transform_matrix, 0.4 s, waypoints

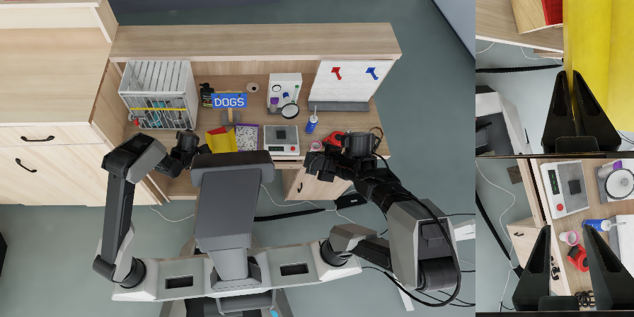R 236 -269 285, 63 36 -69, 78 -31 55, 26. L 386 59 112, 53 -48 -70, 4 -81 58, 3. Camera -109 -16 997, 46 -3 -89, -10 -100 -2
right matrix: 0.015 0.779 0.627 0.236 0.879 -0.310 0.363 -0.269 0.477 0.546 -0.689 0.285; gripper: 0.026
left matrix: 0.847 0.042 0.530 0.386 0.339 -0.811 -0.477 0.059 0.410 0.584 -0.701 0.112; gripper: 0.003

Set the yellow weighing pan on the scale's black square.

right matrix: -0.346 0.848 0.402 0.275 0.863 0.120 0.490 -0.245 0.367 0.517 -0.773 0.242; gripper: 0.025
left matrix: 0.896 -0.331 0.295 0.392 -0.050 -0.737 -0.674 -0.019 0.441 0.589 -0.677 0.106; gripper: 0.000
